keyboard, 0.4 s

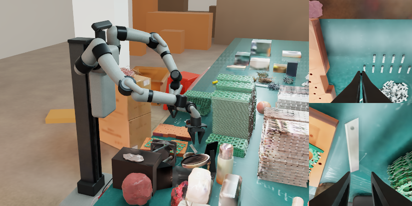R 222 781 1542, 6 98 -21, 98 -1 22, 28. L 120 774 1881, 0 100 -2, 33 2 94, 3. Camera 828, 0 34 94, 100 0 0

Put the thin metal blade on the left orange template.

R> d1 r1 L> x3
